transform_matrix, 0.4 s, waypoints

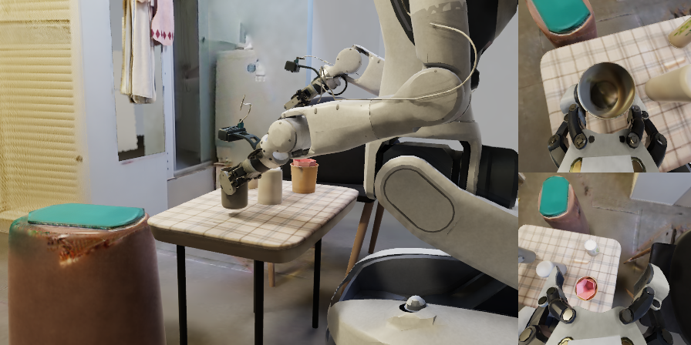R 452 -228 260, 79 15 -60, 18 -98 -2, 126. L 443 154 86, 77 -26 -59, -28 -96 7, 77. Camera -102 1144 343, 42 -88 -20, -90 -43 1
right matrix: 0.592 0.178 0.786 0.452 0.093 -0.984 0.153 -0.228 0.800 -0.017 -0.600 0.260; gripper: 0.126
left matrix: 0.580 -0.277 0.766 0.443 -0.108 -0.958 -0.264 0.154 0.807 0.071 -0.586 0.086; gripper: 0.077

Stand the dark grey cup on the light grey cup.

left matrix: 0.558 -0.370 0.743 0.445 -0.169 -0.927 -0.335 0.152 0.812 0.061 -0.580 0.143; gripper: 0.074
